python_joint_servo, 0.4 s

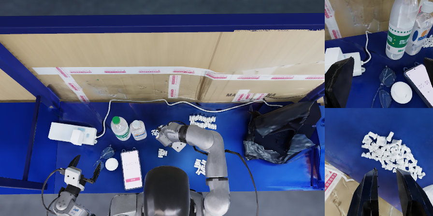R joints -106 -18 109 14 -47 -34 40, 308 5 38, 40 0 -92, -66 70 -29, 21. L joints 18 20 76 -38 -21 46 -79, 158 295 160, 90 -31 -29, -32 -95 3, 80. Camera 21 23 1112, 34 0 -94, 0 -100 0
right.servo_j([-1.844, -0.316, 1.903, 0.244, -0.819, -0.598, 0.699])
right.gripper.move(0.021)
left.servo_j([0.318, 0.350, 1.335, -0.671, -0.369, 0.805, -1.380])
left.gripper.move(0.080)

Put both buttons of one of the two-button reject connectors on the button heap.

right.servo_j([-1.848, -0.298, 1.891, 0.244, -0.860, -0.658, 0.623])
